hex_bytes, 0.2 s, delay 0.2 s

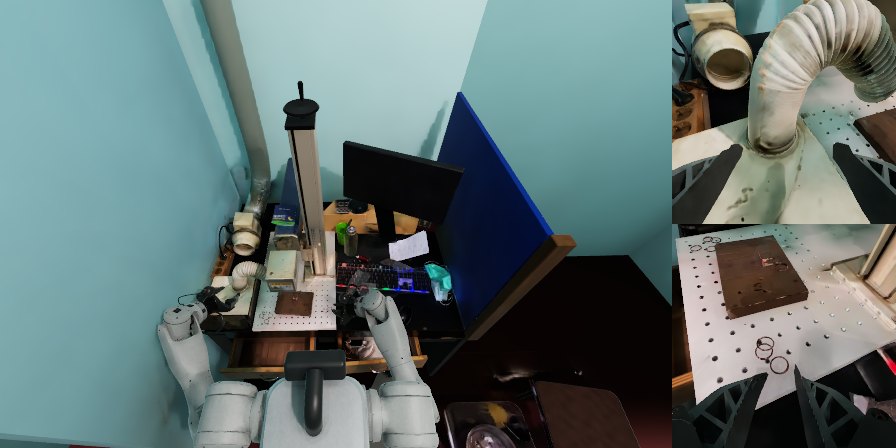R -35 1129 508, -64 71 30, 42 0 91, 29. L -462 1037 542, 31 58 75, 92 0 -38, 82. Camera 1163, -2 76 66, 100 2 0

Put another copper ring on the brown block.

7CD7FB86A800800800A42800800800800800800000
